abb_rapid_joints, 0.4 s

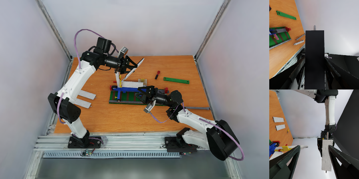R joints 34 63 23 55 -42 -84, 202 -32 300, 22 96 20, -11 -18 98, 72. L joints -25 99 108 -52 63 -41, 305 -3 377, -8 -95 -31, -18 -29 94, 45. Camera -173 -9 944, 52 0 -85, 0 -100 0
T_ROB_R: MoveAbsJ [34.3,62.6,23.3,54.9,-41.5,-83.9], vmax, fine, tool0;
T_ROB_R: g_MoveTo 72.1;
T_ROB_L: MoveAbsJ [-25.3,99.2,108.2,-52.4,62.7,-40.5], vmax, fine, tool0;
T_ROB_L: g_MoveTo 45.5;

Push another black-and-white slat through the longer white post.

T_ROB_R: g_MoveTo 72.0;
T_ROB_L: MoveAbsJ [-28.1,93.9,90.5,-33.5,69.5,-46.2], vmax, fine, tool0;
T_ROB_L: g_MoveTo 34.9;
